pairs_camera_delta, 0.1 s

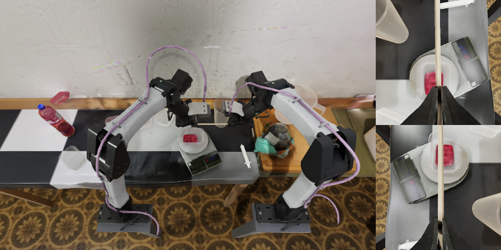R 170 -5 805, -55 46 70, 0 -84 55, 4. L 27 -8 798, 50 46 73, 1 85 -53, 4. Camera 883, -2 -53 -85

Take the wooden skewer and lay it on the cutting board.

R: position x=+0 y=-2 z=-2 rotation rx=+0.6 ry=+0.3 rz=+0.1 grip=-4 | L: position x=+0 y=+0 z=-1 rotation rx=+0.0 ry=+0.1 rz=+0.0 grip=-4
